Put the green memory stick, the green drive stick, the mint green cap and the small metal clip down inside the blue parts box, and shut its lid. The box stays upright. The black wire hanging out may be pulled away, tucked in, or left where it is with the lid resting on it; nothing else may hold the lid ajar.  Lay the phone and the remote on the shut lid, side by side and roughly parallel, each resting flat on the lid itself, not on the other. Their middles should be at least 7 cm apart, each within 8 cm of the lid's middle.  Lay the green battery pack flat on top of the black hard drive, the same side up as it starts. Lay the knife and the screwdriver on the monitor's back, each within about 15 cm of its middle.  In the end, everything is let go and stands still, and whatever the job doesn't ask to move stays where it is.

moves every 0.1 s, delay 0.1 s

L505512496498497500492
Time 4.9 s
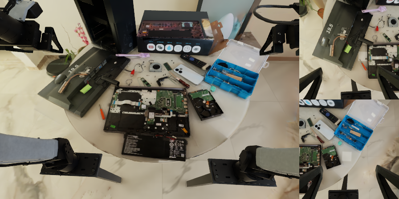C555 R592563336503588548600500494098 L416564346504587548600500492098

L510523492497493499492
L514534487495489499480
L515533486496487499484
L513532488498484499491
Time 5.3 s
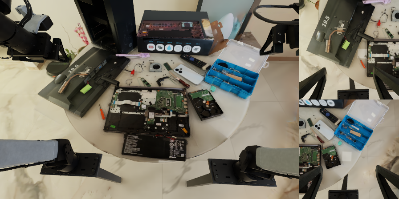C555 R592563336503588548600500494098 L420574342503591542600499496076

L507520494500486499500
L506521494500485499484
L508524493499485499484
L512534488497484500492
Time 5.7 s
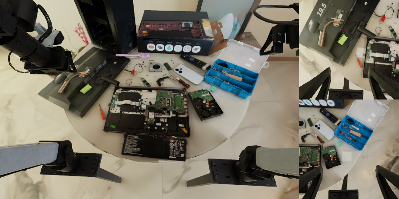C555 R592563336503588548600500494098 L424584339499592539600498507060

L509524491498487500500
L507523492499485500484
L507525492499484499484
L511533488497483499491
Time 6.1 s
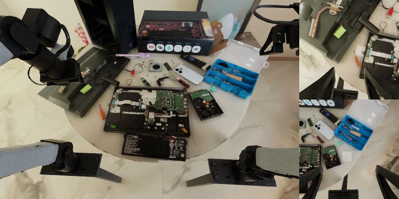C555 R592563336503588548600500494098 L429594335496594534599499516045

L508524491498486499500
L507524492498485500484
L507528493498485500484
L510537489496485500492
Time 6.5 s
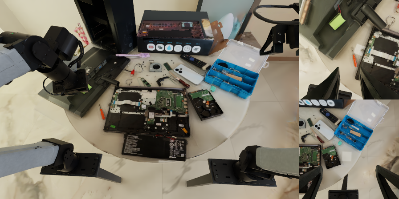C555 R592563336503588548600500494098 L433603332493595530596498526029

L507528491497488500500
L506528494498488501494
L505529497500489501494
L504530495499490501500
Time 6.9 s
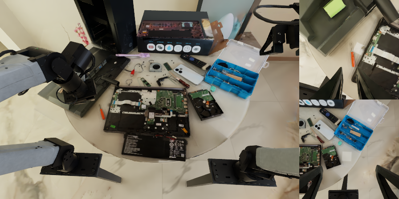C555 R592563336503588548600500494098 L437613329492596526594499534024

L503529496499492501500
L502523500500493501500
L502522500500495501500
L501519500500496502500
